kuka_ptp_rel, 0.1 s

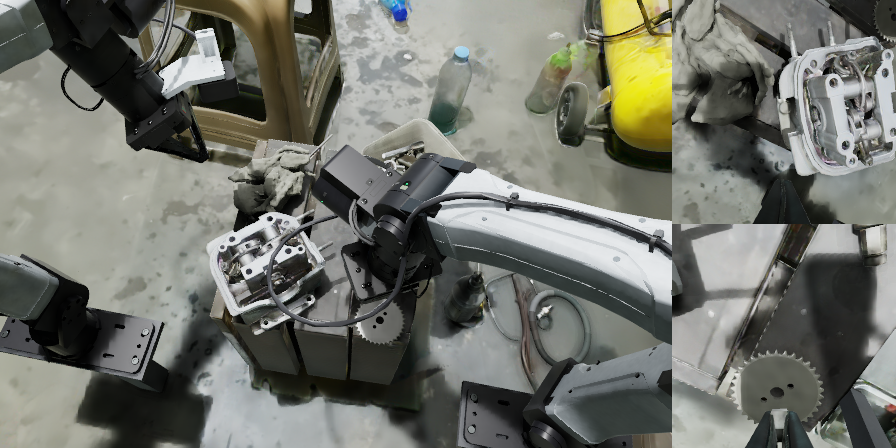R joints 61 85 55 -54 0 31, 129 -79 79, 5 9 -99, 50 -87 -5, 6. L joints -17 79 70 -75 27 38, 213 166 185, -4 -46 -89, -83 -48 29, 0. Camera -113 -74 720, 44 9 -89, 19 -98 -1

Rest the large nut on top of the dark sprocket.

R: PTP_REL {A1 1.19, A2 0.58, A3 -0.89, A4 1.05, A5 0.56, A6 3.08}
R: GRIP(0.0)
